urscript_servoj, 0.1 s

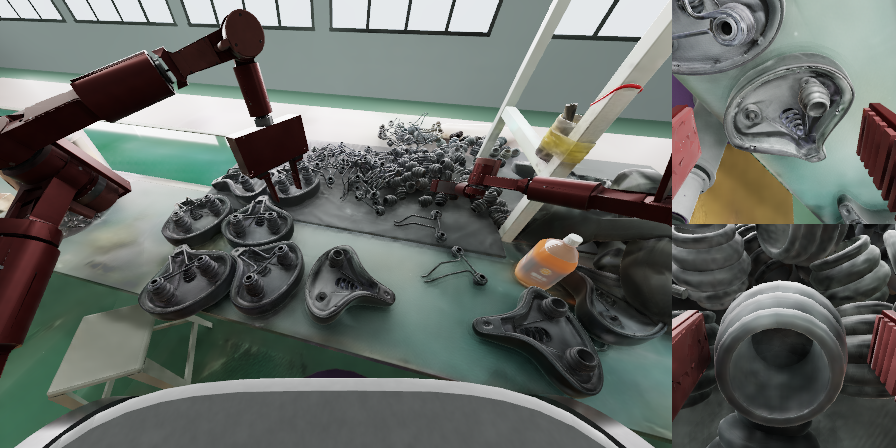R joints -3 61 -24 -59 37 38 85, 826 -467 69, 81 -19 -56, -23 -97 -1, 63. L joints -15 79 -7 -68 -113 100 -108, 518 122 293, -15 -16 -98, 71 -70 0, 62. Base. Camera 60 -1 648, 69 0 -72, 0 -100 0
servoj([-0.0515, 1.0650, -0.4119, -1.0372, 0.6533, 0.6690, 1.4826]) # right
rq_move(80) # right
servoj([-0.2623, 1.3810, -0.1180, -1.1906, -1.9646, 1.7527, -1.8787]) # left
rq_move(83) # left
set_base([0.000, 0.000, 0.0000])

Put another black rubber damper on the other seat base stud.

servoj([-0.0658, 1.0795, -0.4081, -0.9979, 0.6596, 0.6513, 1.4683]) # right
rq_move(96) # right
rq_move(85) # left
set_base([0.000, 0.000, 0.0003])
